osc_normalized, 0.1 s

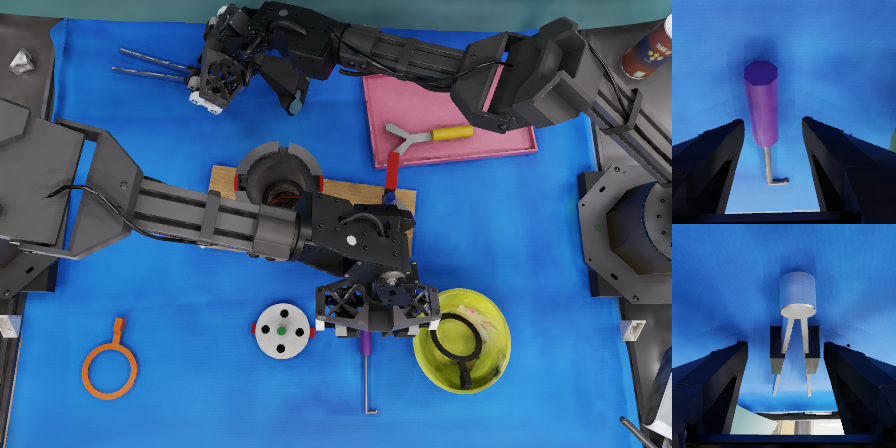R 248 201 15, 14 61 -78, -97 22 0, 42. L -141 -62 32, -35 0 -94, 1 -100 0, 30. Camera -129 7 668, 21 -3 -98, 1 -100 3

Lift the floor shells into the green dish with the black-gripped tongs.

[0.001, -0.001, 0.003, 0.000, 0.000, 0.000, -0.30, 0.000, 0.000, 0.000, 0.000, 0.000, 0.000, 0.14]
